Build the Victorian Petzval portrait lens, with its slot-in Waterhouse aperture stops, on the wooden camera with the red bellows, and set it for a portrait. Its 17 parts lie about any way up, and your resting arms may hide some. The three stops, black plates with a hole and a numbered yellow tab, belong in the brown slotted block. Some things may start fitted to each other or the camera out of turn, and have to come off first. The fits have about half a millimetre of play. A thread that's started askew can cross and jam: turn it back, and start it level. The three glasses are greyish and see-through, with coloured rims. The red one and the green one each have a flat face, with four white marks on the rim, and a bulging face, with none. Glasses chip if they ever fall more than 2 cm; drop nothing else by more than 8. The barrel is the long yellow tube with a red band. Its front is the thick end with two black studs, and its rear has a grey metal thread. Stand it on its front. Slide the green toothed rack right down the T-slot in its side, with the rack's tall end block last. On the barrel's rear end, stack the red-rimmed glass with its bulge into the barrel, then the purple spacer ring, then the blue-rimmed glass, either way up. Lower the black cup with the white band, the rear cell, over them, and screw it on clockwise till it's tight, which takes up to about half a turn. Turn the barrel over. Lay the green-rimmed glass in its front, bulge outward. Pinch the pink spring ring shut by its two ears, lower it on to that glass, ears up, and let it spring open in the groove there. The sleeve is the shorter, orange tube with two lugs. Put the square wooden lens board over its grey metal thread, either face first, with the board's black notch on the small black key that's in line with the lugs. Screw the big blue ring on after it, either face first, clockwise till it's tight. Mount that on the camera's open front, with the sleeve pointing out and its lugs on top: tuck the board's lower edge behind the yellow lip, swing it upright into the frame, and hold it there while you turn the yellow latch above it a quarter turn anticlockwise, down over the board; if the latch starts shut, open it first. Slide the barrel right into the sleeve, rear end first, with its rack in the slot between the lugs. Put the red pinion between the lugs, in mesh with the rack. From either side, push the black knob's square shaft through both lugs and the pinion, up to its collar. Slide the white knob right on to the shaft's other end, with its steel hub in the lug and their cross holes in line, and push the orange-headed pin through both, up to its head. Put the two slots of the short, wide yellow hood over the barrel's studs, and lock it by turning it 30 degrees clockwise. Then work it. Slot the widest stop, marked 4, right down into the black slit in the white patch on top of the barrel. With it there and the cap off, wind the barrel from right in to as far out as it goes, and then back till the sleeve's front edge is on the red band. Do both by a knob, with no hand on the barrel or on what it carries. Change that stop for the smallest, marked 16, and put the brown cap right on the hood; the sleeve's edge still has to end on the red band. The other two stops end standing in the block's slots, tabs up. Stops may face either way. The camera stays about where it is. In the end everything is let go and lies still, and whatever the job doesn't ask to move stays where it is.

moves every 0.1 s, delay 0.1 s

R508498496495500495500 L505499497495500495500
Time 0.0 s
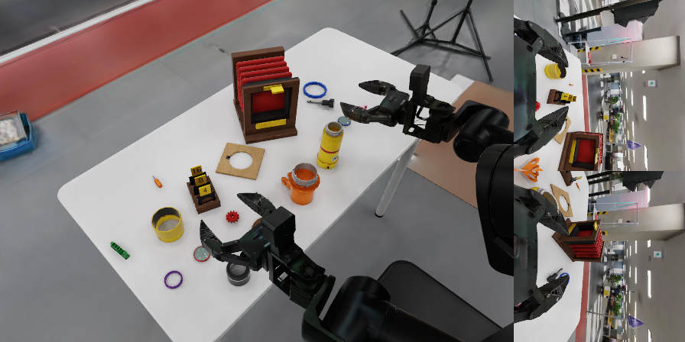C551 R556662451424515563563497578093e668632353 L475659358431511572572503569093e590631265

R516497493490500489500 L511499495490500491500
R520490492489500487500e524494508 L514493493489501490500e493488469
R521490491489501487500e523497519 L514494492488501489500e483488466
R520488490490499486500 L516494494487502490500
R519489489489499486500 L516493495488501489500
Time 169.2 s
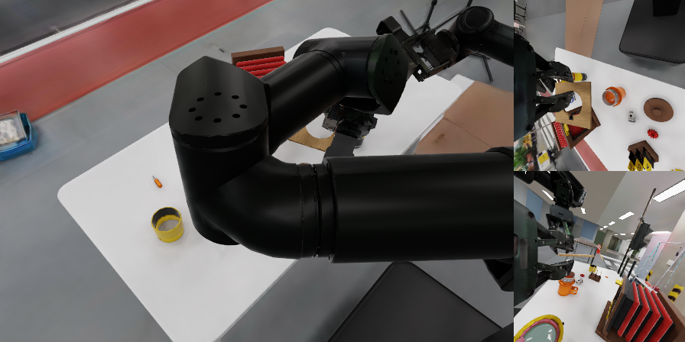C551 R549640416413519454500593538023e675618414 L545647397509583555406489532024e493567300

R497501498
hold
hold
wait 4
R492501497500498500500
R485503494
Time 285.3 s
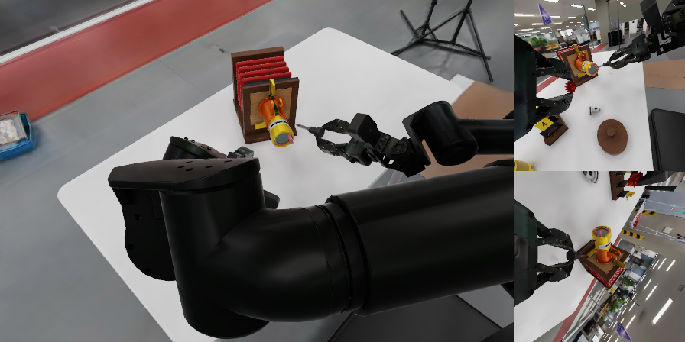C551 R541678427441540570551452571028e661635389 L493667389526562574464577448033e494569282

L503495506502504504490
L502495505502505504490
L502495505502506506490
L502494507502506507490
L503494507502507506490
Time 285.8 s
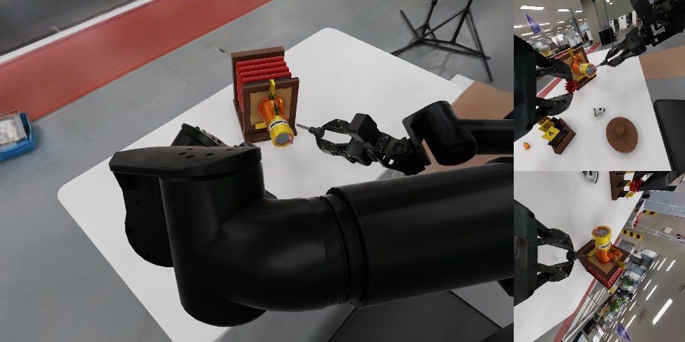C551 R541678427441540570551452571028e661635389 L493665392527563573448573455033e493567284

L503496505502504503490
L500497503
hold
hold
hold
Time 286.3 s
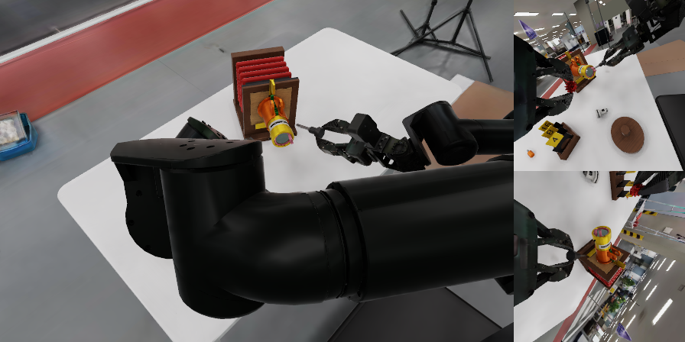C551 R541678427441540570551452571028e661635389 L494664394527563572444572459033e493566286

L502496505502506506490
L504493509503512512490
L506490513504513513490
L506490513504513512490
L506491512504513512490
L505491513505513512490
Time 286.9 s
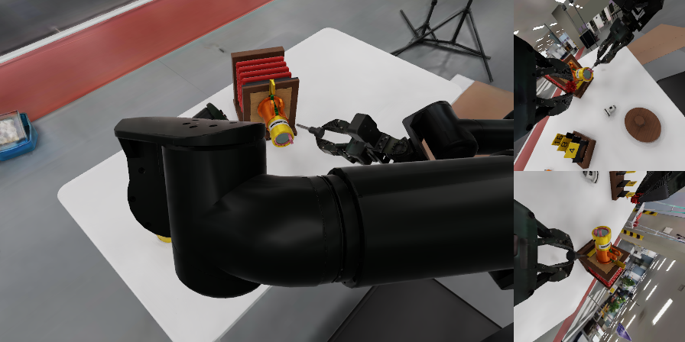C551 R541678427441540570551452571028e661635389 L496661398529565570423560476033e493564289

L506492512504514512490
L506492512504514512490
L506491512505514512490
L506492511504513512490
L506492511504513512490
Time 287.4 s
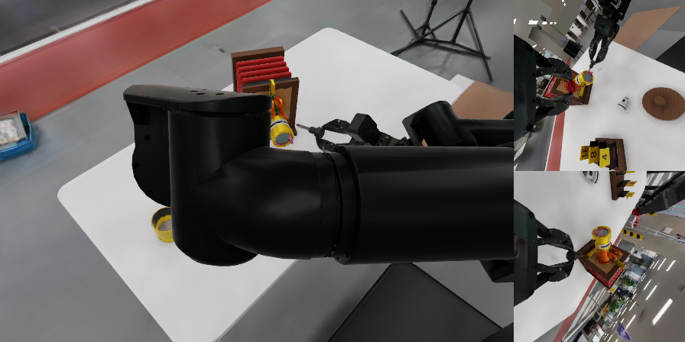C551 R541678427441540570551452571028e661635389 L498657404531567568409541502033e493561294

L506491512504514512490
L505492512504514512490
L505491512505514512490
L504492511505514511490
L504492511505514511490
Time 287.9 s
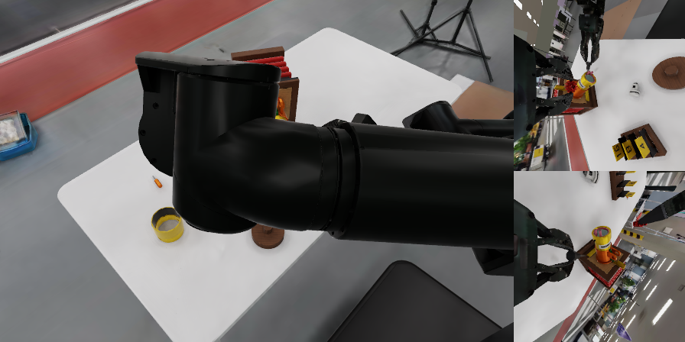C551 R541678427441540570551452571028e661635389 L501653410533569565406519528033e493558299

L504492512505513512490
L504492511505513511490
L505492511504514511490
Re499499505 L504493511504514511490
Re499499506 L504492512505515511490
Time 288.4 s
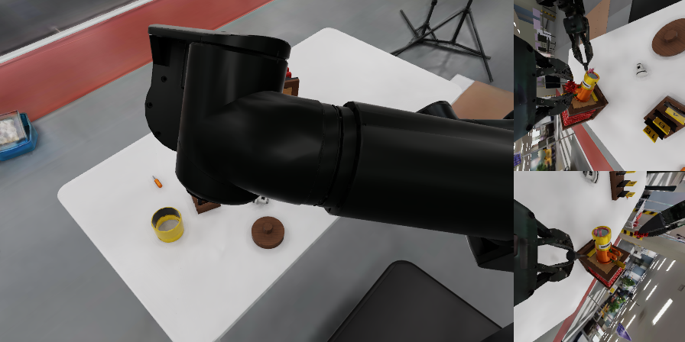C551 R541678427441540570551452571028e661635389 L503649415535570562415496552033e494555304

L503493511505514511490
R500499502 L503493511505514511490
L505492511505514511490
L504492511505514511490
L504492511505515511490
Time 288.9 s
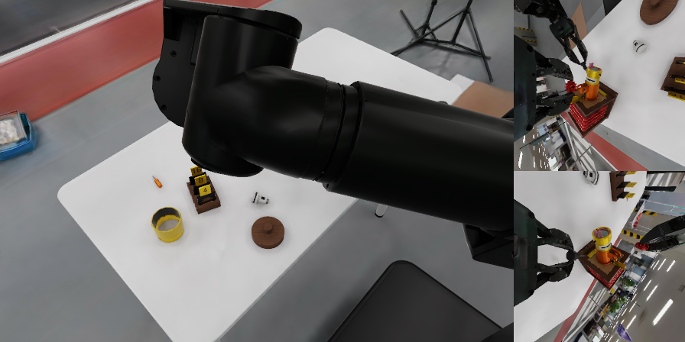C551 R541678426441540569551452571027e661634390 L506645421536572559435475571033e496554310

L503494512505514511490
L504496512505514510490
L507504514505514510490
L508511514504512509490
L507510510503508505490
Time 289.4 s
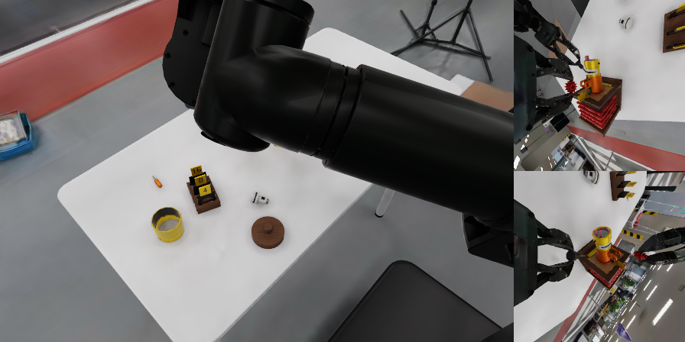C551 R541678427441540570551452571027e661634390 L508644427537574556462457582033e498554317

L505509508502506503490
L503509507502504503490
L505508506501504503490
L504507504501503502490
L503506504501503502490
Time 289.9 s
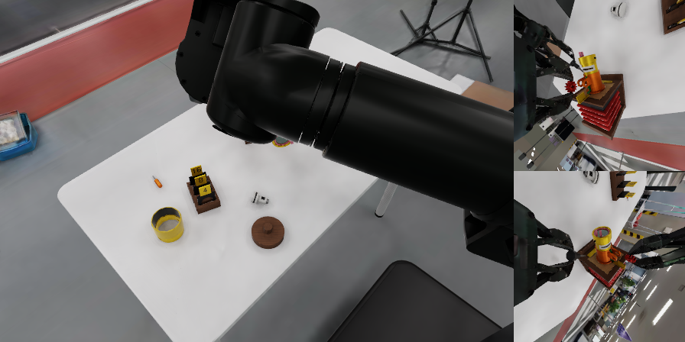C551 R541678427441540570551452571027e661634390 L511648431538575555473452584033e500558323

L503506504501503502490
L503506505501503502490
L503505504501502501490
L502503502
hold
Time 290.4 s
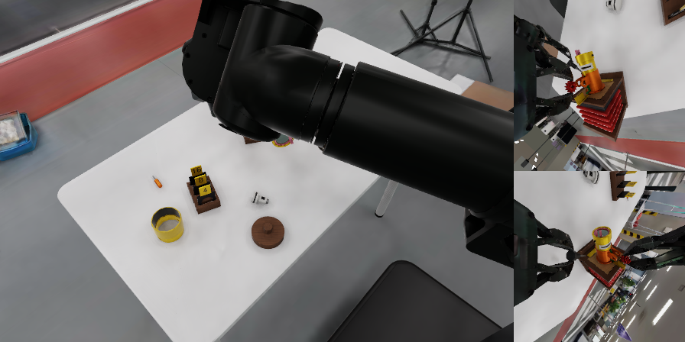C551 R541678427441540570551452571027e661634390 L512651433538575554478451584033e501560326

hold
hold
L500503501
L500506501
L500505500
L500505500
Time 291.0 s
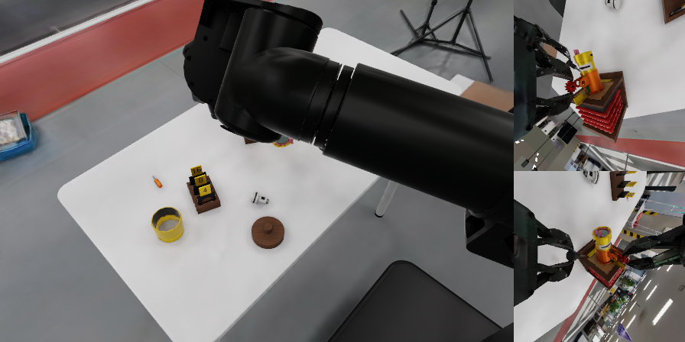C551 R541678427441540570551452571027e661634390 L512652433538575554478450584033e501561326

L499507501
L500506500
L500503500
hold
hold
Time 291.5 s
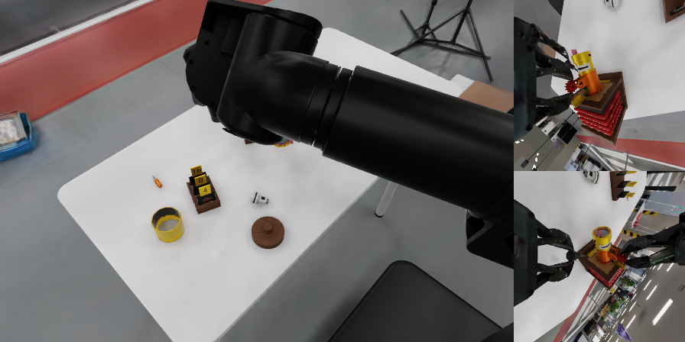C551 R541678427441540570551452571027e661634390 L512654433538575554478450584033e501563327

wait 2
L500501499
L499502500500500501490
L499502500
L500503500
L499503500
L499504500
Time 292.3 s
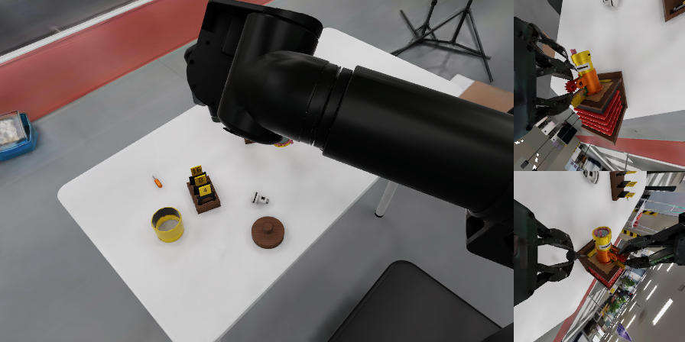C551 R541678427441540570551452571027e661634390 L512655434538575554479450584033e502563327

L499505500
L500506501
L500506501
L500506501
L500506501
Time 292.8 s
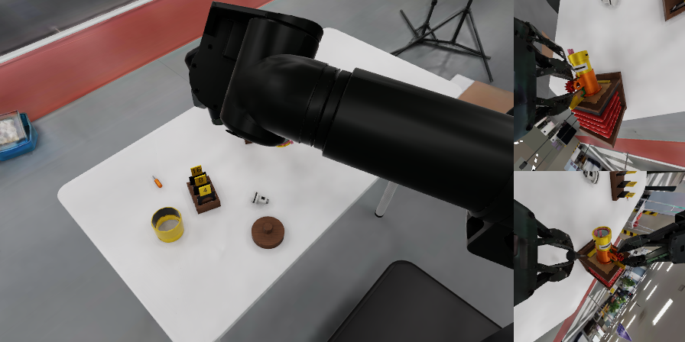C551 R541678427441540570551452571027e661634390 L512657434538575554479450584033e502565328

L500506501
L500505500
L500504500
L500503501
L500503501
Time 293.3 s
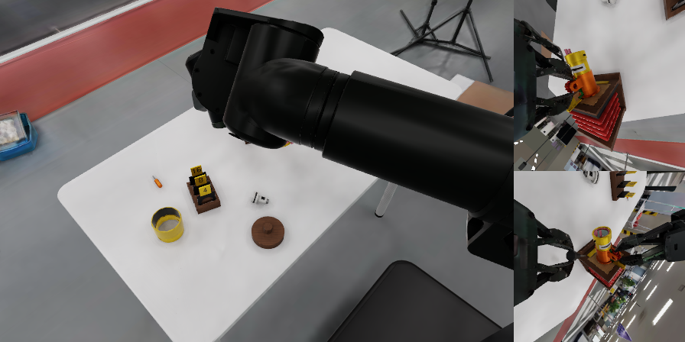C551 R541678427441540570551452571027e661634390 L512660435538575554479450584033e503567329

L500503500
L500503500
hold
hold
L500500500
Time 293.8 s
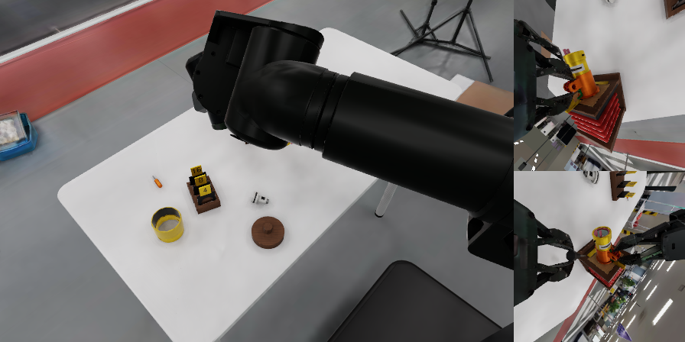C551 R541678427441540570551452571027e661634390 L512660435538575554479450584033e503567330

hold
hold
hold
L500500500500500500514
L500500500500500500505
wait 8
R500486500501499500490 L497495498
R499472500503497500490 L495491495
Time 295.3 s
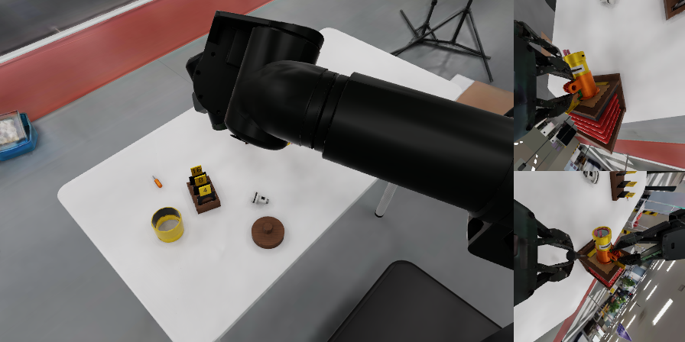C551 R542677427441540570551451571027e662634391 L512661434538575554479450584038e503567329

R499464503506492501490 L491484489
R501466505508488502490 L489480485
R504478507509487502490 L492480476500495500500
R504487507508487501490 L496483469500490500500
R504495505506491500490 L502488473499493500500
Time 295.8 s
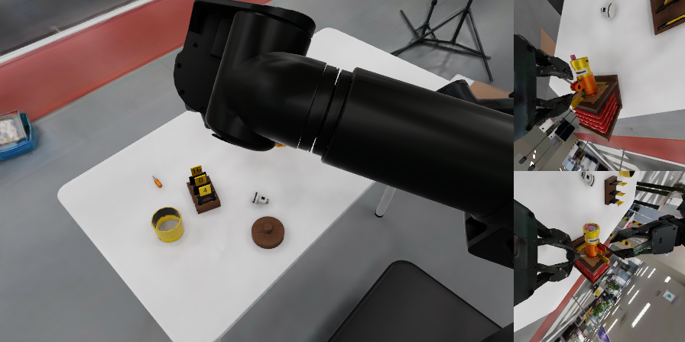C551 R542664429428531563539444573027e669628402 L508653427534575557474449582038e499559321

R503493506507490501490 L505490474499492500507
R503494506509486501490 L505492470500487500507
R507495511511485501490 L505496477500492499506
R506496510510485501490 L505498491
R507496510510486500490
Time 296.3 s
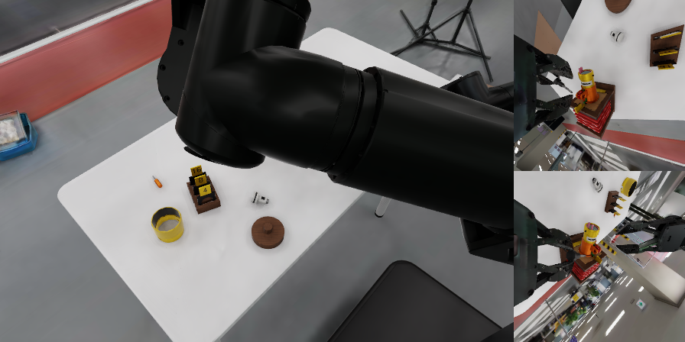C551 R544660433415520548525434571028e678617414 L509649415526575561462450578044e496548307

R506495511510486500490
R506495511510486500490
R507495512510486501490
R506495511510486501490
R506496512510486500490
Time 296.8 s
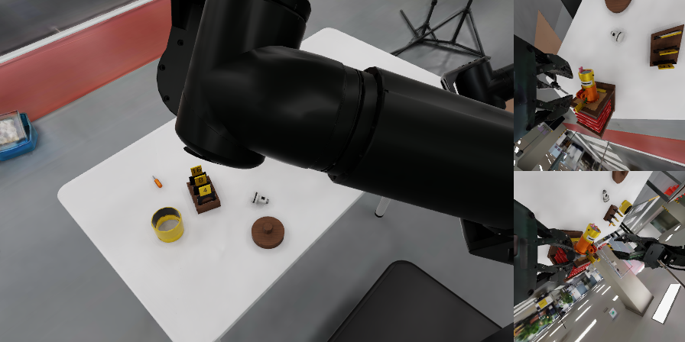C551 R546656437404511526508422562028e683605423 L509649415526575561461450577044e496548307

R504496512510486501490
R503497513511486501490
R492504510510487501490
R484508508508490501490
R484507504505493500490
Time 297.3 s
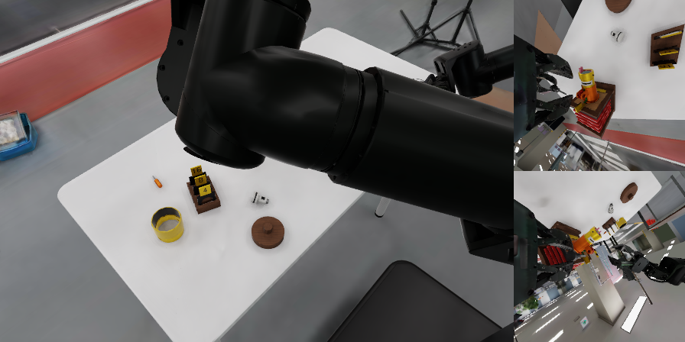C551 R547655441400506504496413549028e681602427 L509649415526575561461450577044e496548307

R487506502503495500490
R489506501502497500490e487511497
R490506500501498500490
R492503500501499501490
R493504500
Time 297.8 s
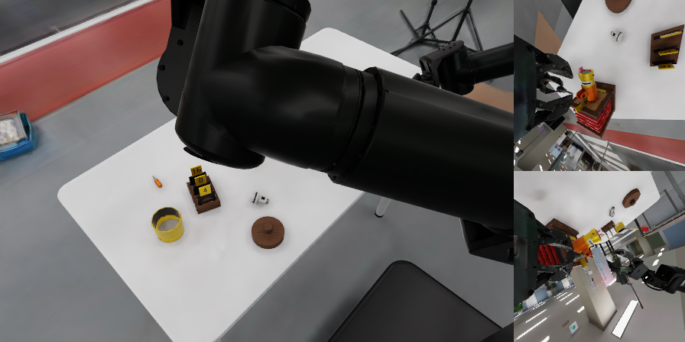C551 R540658441400506495493410544028e672607427 L509649415526575561461450577044e496548307

R492503499501498500490
R493503499
R494503500501499500490
R496502498
R498501498
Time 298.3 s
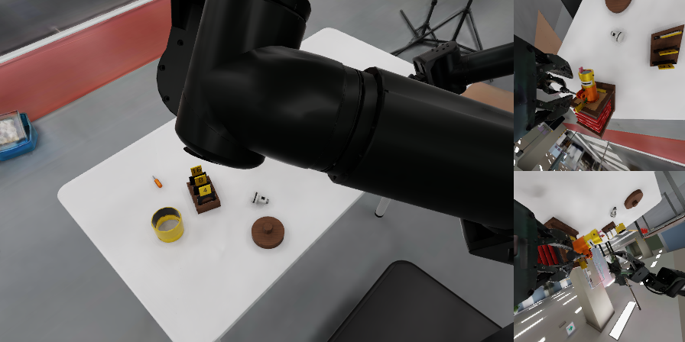C551 R537660441400506493492409541028e668609427 L509649415526575561461450577044e496548307

hold
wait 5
R498501499502499500490
R496502499504499501490
R495501500
R496500500
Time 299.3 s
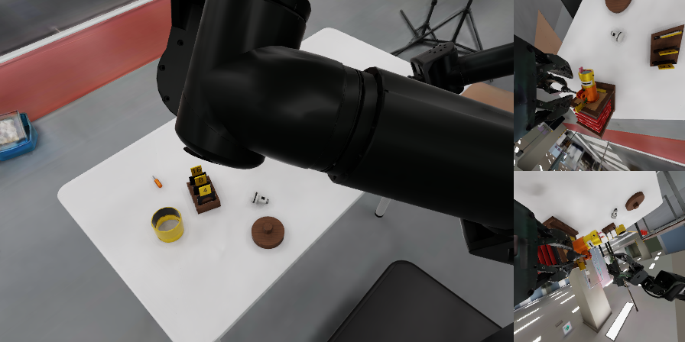C551 R536660441400505492492408538028e667610427 L509649415526575561461450577044e496548307

R498500500
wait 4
R499500500
R498500500
R497500500
R497500500
